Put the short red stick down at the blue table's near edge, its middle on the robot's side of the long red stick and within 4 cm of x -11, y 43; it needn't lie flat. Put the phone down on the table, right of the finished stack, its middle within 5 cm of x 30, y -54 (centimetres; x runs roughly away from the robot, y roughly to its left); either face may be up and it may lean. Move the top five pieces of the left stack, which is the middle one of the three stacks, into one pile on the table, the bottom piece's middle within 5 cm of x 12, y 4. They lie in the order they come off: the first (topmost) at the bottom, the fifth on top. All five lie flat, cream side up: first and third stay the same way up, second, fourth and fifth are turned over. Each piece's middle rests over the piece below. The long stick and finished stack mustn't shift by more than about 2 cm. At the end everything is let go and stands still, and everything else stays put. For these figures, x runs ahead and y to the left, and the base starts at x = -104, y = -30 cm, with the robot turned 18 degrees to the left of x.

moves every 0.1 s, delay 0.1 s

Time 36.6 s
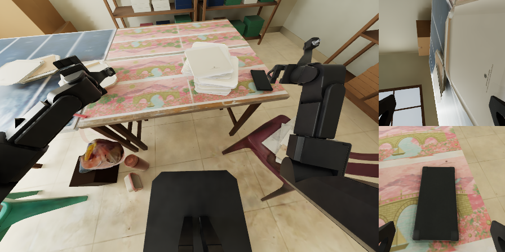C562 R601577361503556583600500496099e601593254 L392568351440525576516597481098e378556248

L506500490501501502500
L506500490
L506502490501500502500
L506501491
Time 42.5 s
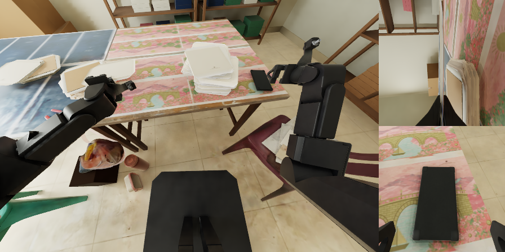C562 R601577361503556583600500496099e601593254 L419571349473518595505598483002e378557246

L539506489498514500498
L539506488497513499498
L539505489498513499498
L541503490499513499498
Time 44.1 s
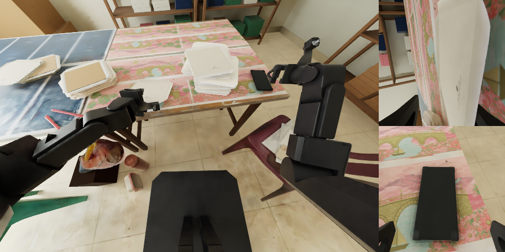C562 R601577361503556583600500496099e601593254 L449586340509540591496592460054e381560251

L501500505496500500521
L501499506497499500531
L500501505496499500521
L499500491498500500511
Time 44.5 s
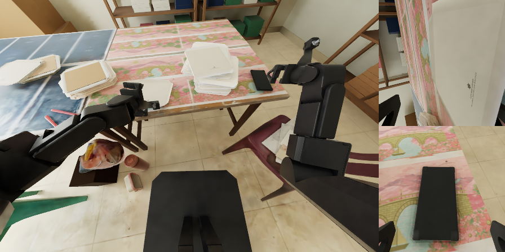C562 R601577361503556583600500496099e601593254 L449586340509546588495589454093e381559252

L497499477
L497500464
L498502463
L500499477
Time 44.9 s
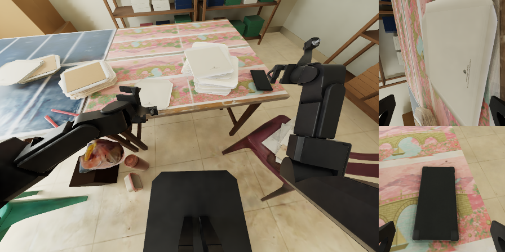C562 R601577361503556583600500496099e601593254 L448586331508548587496588452099e378557248

L500476489509500499500
L499452494517500498500
L501465494511501498500
L502489496503501500500
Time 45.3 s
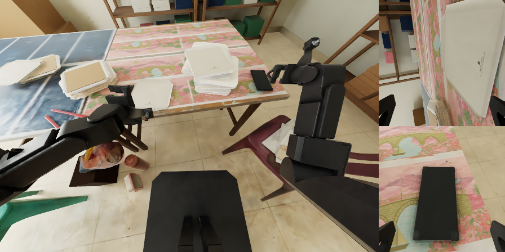C562 R601577361503556583600500496099e601593254 L448575326509536593497593465099e375553243

L501503499
L500504500
L500503501
L500504500
L500503501
L501503500
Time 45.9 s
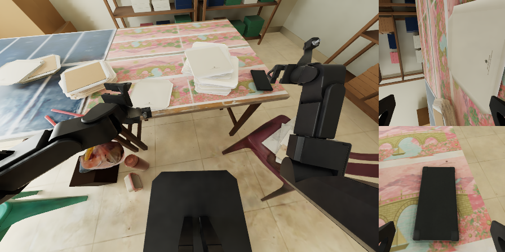C562 R601577361503556583600500496099e601593254 L448574326509534593496594466099e375552243

hold
hold
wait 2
L487499509500497500500
L474496518499494500500
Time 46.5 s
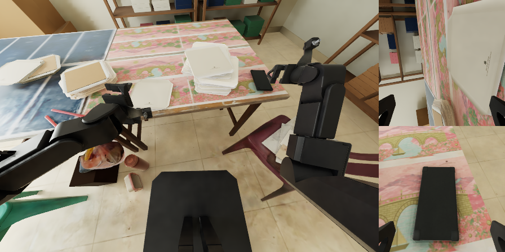C562 R601577361503556583600500496099e601593254 L448574326510534593497594466099e375552243

L465494523499492501500
L461489526501491502500
L462489525501491502500
L463490524501492502500
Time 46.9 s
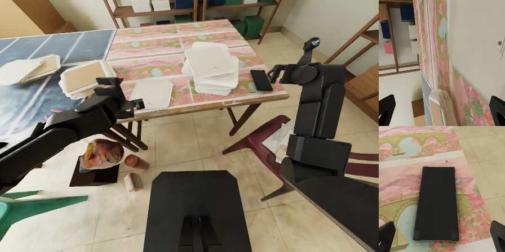C562 R601577361503556583600500496099e601593254 L437573333502537593501593463099e373549242

L463489524501492501500
L462490524500491501500
L462490524500492502500
L462490524501492502500
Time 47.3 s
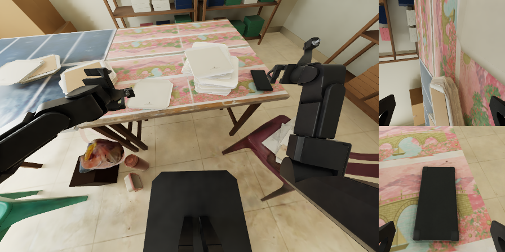C562 R601577361503556583600500496099e601593254 L424571342492538592504593462099e373546243

L460491524500491501500
L462492523500491501500
L462491524501491501500
L463493524500492500500
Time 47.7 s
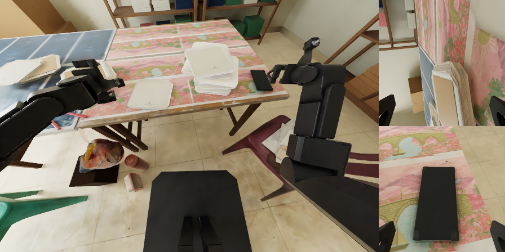C562 R601577361503556583600500496099e601593254 L411569350482538590507592462099e372544245

L464495524500492500500
L465496524500492499500
L466498523500492499500
L464496523501491500500
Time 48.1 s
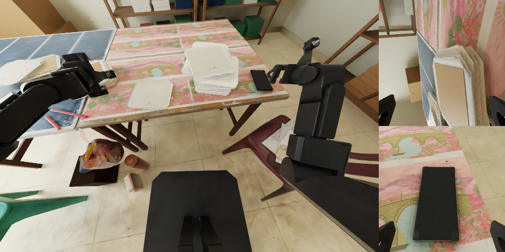C562 R601577361503556583600500496099e601593254 L400570357475540588511592461099e373544247

L465496523500491500500
L465497524500492500500
L465496524501492500500
L464499522500491499500
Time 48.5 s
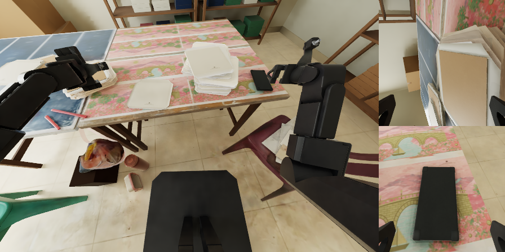C562 R601577361503556583600500496099e601593254 L385569367465540585516592463099e375545253

L464499522499492499500
L465499522499492500500
L464499521500491500500
L465501521499492499500
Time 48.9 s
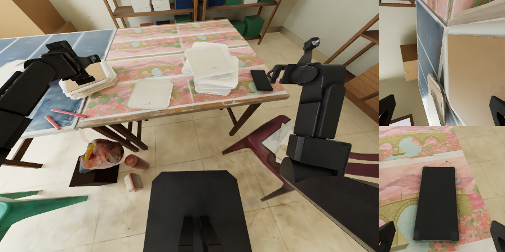C562 R601577361503556583600500496099e601593254 L373569375457541580520591464099e378545260

L466501521499492500500
L469508518499492500500
L474519514499494499500
L485528507499496499500
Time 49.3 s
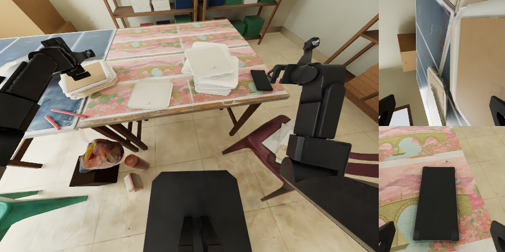C562 R601577361503556583600500496099e601593254 L363571381451541577523591465099e381545267

L492529501
L497516499
L498514497
L503514489497500500500
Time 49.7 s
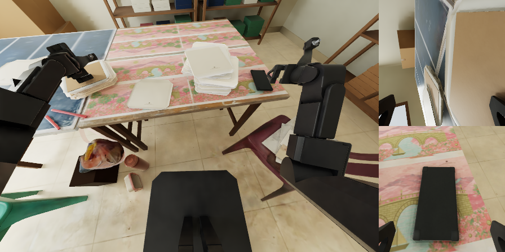C562 R601577361503556583600500496099e601593254 L361575383450540577524592468099e383547269

L507514482497500500500
L511514477496501500500
L513514477496501501500
L514513478497501501500
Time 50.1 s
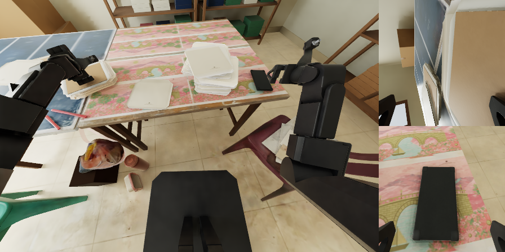C562 R601577361503556583600500496099e601593254 L363575379449540576525592469098e381548265

L515513478497502500500
L515513478497502500500
L514513477497502500500
L510513485497502500500
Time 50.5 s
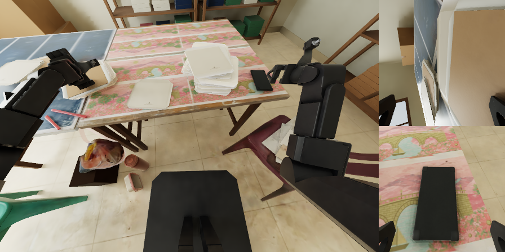C562 R601577361503556583600500496099e601593254 L368575371448539576525592469098e379549259

L506513491496502501500
L503494495496501500500
L503475495496501500500
L510475486502501502500
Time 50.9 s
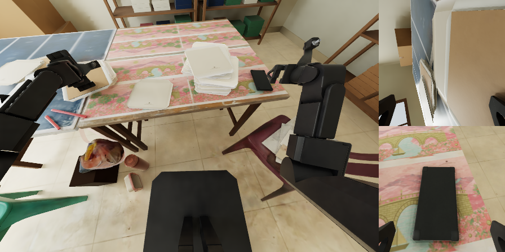C562 R601577361503556583600500496099e601593254 L369575369449543574525590465098e378549256

L515477477508501505500
L523493469506503505500
L525499467505502504500
L526495469506502504500
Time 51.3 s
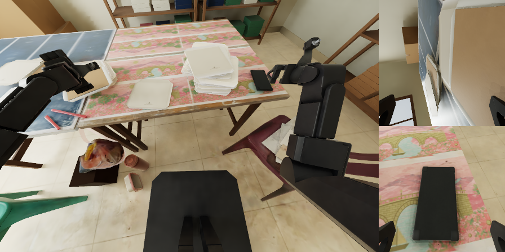C562 R601577361503556583600500496099e601593254 L375571360446536576521593471098e375547249

L523490472506503504500
L515491481504503503500
L512492485504502503500
L510492485504500503500
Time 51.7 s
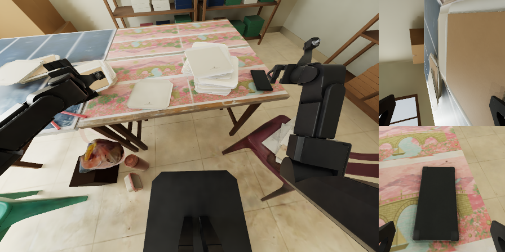C562 R601577361503556583600500496099e601593254 L382571351446530579517596476098e373547242

L511495484503501503500
L509494488503502503500
L507494490502501502500
L505493491
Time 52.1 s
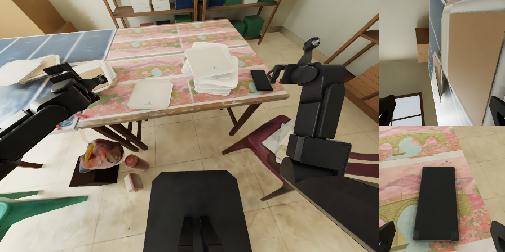C562 R601577361503556583600500496099e601593254 L386571345445525580515597479098e372547239

L505493492502501502500
L504493493503501502500
L504495493
L504495493
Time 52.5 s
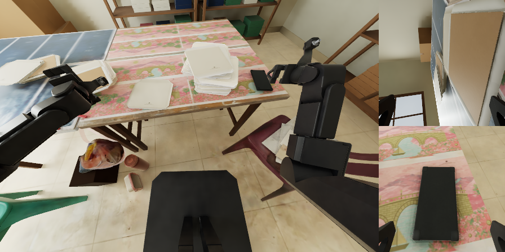C562 R601577361503556583600500496099e601593254 L387570343445523580514597481098e372547238

L502494495
L501493498
L500494499
L500494499
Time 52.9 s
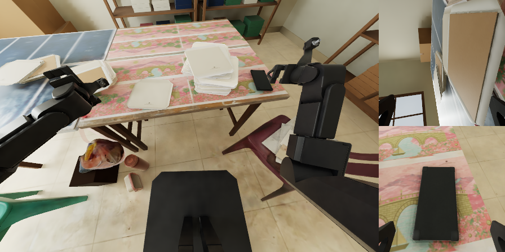C562 R601577361503556583600500496099e601593254 L388570342445523581514597481098e372547238

L500494499
L500494499
L499496499
hold
hold
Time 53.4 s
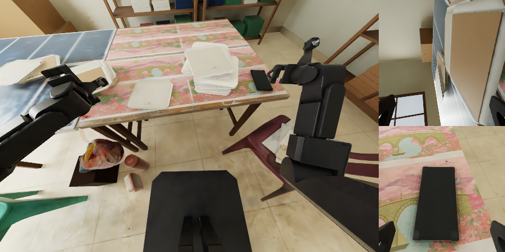C562 R601577361503556583600500496099e601593254 L388569342446522581513597482098e372546237

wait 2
L500512500503500502500
L500523500505500503500
L500541499501499501500
L499546499501498502500
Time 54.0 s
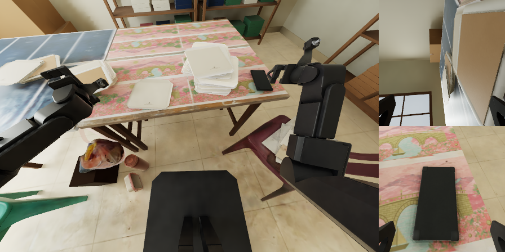C562 R601577361503556583600500496099e601593254 L388570341445513583508599490099e372548237

L491532511
L482520522497499499500
L476505530
L476501532
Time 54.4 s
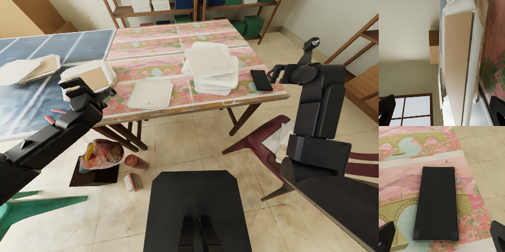C562 R601577361503556583600500496099e601593254 L385579346446512583506599490099e375555239

L485505520500498499460
L492506507500497499460
L498506502499499499460
L500506502499499499460
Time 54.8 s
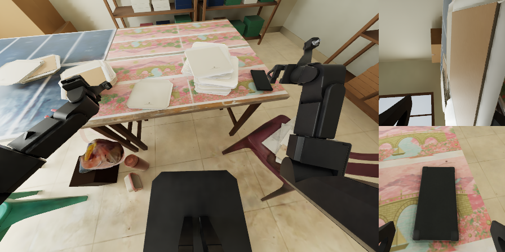C562 R601577361503556583600500496099e601593254 L380578352444511582506599491055e376556242

L500505502499499499460
L500506502499500499469
L500504501500500499489
L500502501
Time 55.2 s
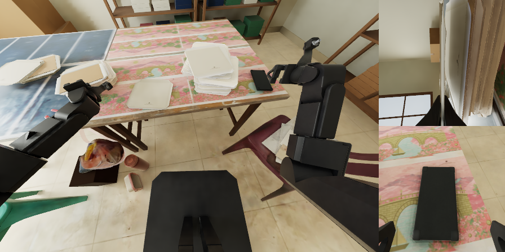C562 R601577361503556583600500496099e601593254 L380579352444512582506599490002e377556242

L501501501
hold
L500482501
L500465501
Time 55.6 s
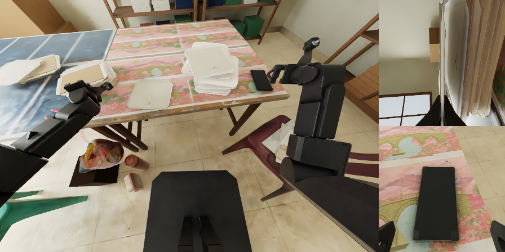C562 R601577361503556583600500496099e601593254 L380580352444513582507599489002e376555243

L502447501
L501439501504501501498
L502459501504501501498
L503480501503502501498
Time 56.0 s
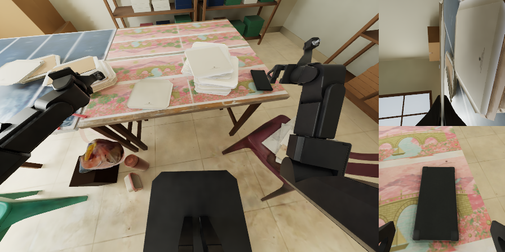C562 R601577361503556583600500496099e601593254 L380564353444514581508599489002e374550243

L502496499
L501497498
L501497498
L501497498
L501497499
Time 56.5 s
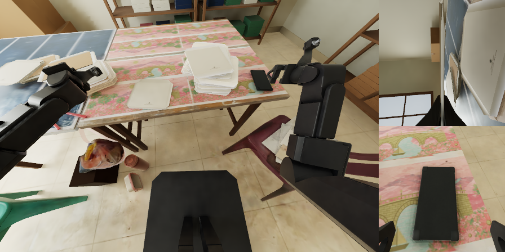C562 R601577361503556583600500496099e601593254 L380564353444513582508599489002e373548243

hold
hold
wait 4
L515499496502503498498
L530497493503507496498
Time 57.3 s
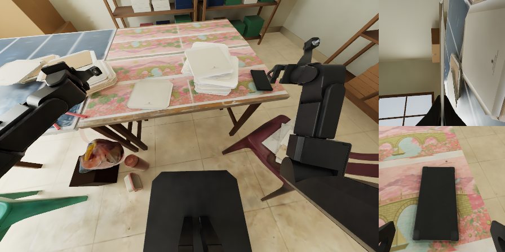C562 R601577361503556583600500496099e601593254 L381563353445513583508599490002e373548242

L539496492504510495498
L538495492504510495498
L538495492503509494498
L538496492503509494498
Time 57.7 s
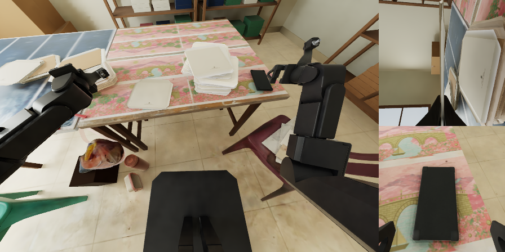C562 R601577361503556583600500496099e601593254 L394562350456512589512599493002e373549241

L539495493504510494498
L541498492503510493498
L541498492503510493498
L542498492502510493498
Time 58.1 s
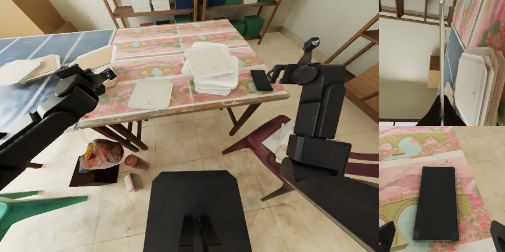C562 R601577361503556583600500496099e601593254 L410559346470509595519598496002e374551240

L541499492502510493498
L542499492502510492498
L542500491501510492498
L542499491501510492498
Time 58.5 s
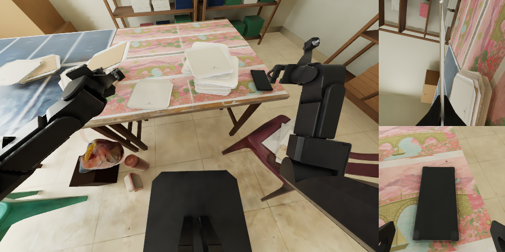C562 R601577361503556583600500496099e601593254 L424557344482509598526596496002e376556242

L541498491501510493498
L527499495503504471498
L512500499504498450498
L503504500503494445498
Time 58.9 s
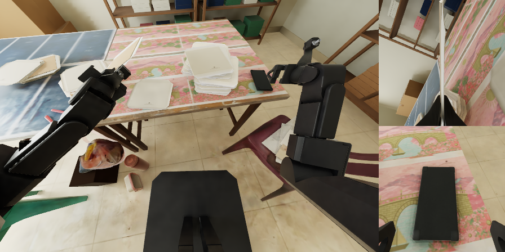C562 R601577361503556583600500496099e601593254 L434556341493508599562578498002e382565242

L501503501503494445498
L501499501505494445498
L501498500505494444498
L501498499504494444498
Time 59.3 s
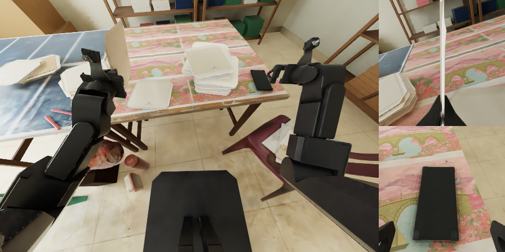C562 R601577361503556583600500496099e601593254 L434558342493510599598518506002e396583239

L501497499505494445498
L501496499505493444499
L500497499504493444499
L501495500505493444499
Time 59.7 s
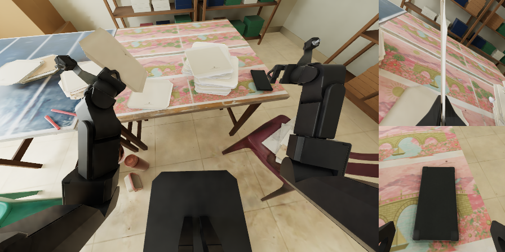C562 R601577361503556583600500496099e602593254 L435560341493512599573433514002e425600240

L499490501507492444499
L507503501502496463499
L513519500497501481499e527504497
L509519500496503493499e499502492
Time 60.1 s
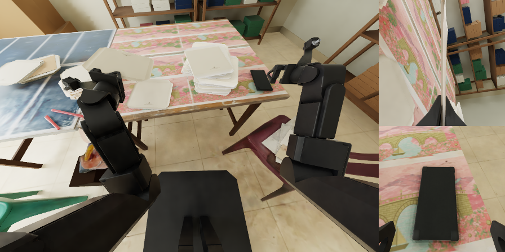C562 R601577361503556583600500496099e602593254 L436560341493511599526404513002e450607243

L510526499493503494499
L514530501492503492499
L514524502494503493498
L517530502492503491498
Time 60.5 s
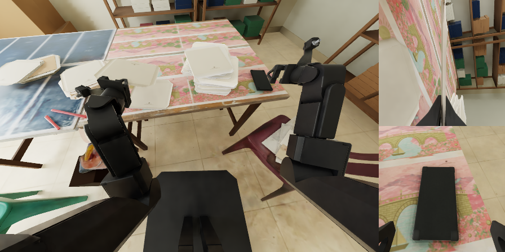C562 R601577361503556583600500496099e602593254 L440569340498520598518404520002e451608240

L519533502492504490499e506502492
L517526502494503492499e501502493
L513531500491502494498
L518532502491504491498
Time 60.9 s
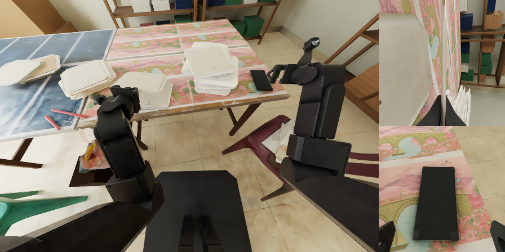C562 R601577361503556583600500496099e602593254 L444578340503527596508404527002e453608237

L516524503494503493498
L510515502494501497518
L506508501495501499518e489499506
L504502503496501500534e485499509
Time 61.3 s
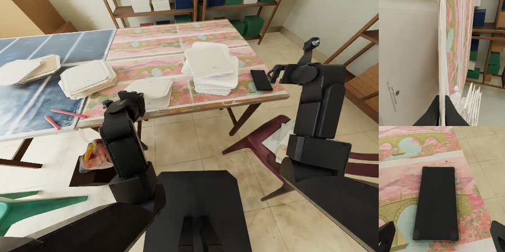C562 R601577361503556583600500496099e602593254 L448585340507535594502406535012e454608236

L502500504496502501522
L502496505497501501532
L504495505497501501521
L504496504497501501531
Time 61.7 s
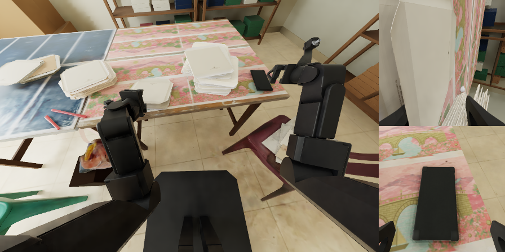C562 R601577361503556583600500496099e602593254 L448587340507542591503409542054e450608239

L503495504498501501521
L503495504498501500531
L502495504497501500521
L501495490499501501512
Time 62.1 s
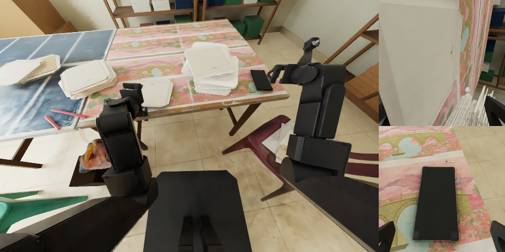C562 R601577361503556583600500496099e602593254 L448587340508548587502412548098e447607241

L499493476
L498498464
L498501464
L499498478
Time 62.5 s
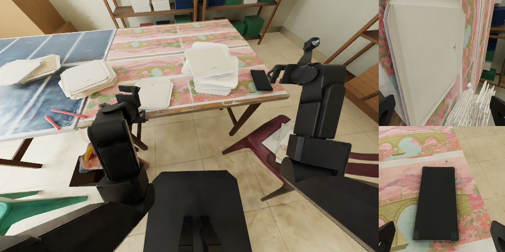C562 R601577361503556583600500496099e602593254 L448586331508547588504412547099e445607237

L500474489509500499500
L499451495516500498500
L499462496513499498500
L503482500506500498500
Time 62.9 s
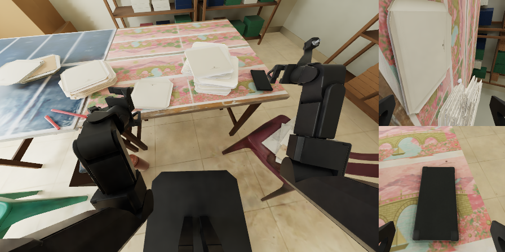C562 R601577361503556583600500496099e602593254 L446574325507535593505406535099e445608233

L505499501
L504501502
L504500503
L504500503
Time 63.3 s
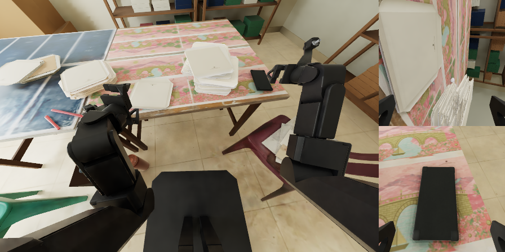C562 R601577361503556583600500496099e602593254 L446574325507535593504406535099e446608233

L503500502
L502499502
hold
hold
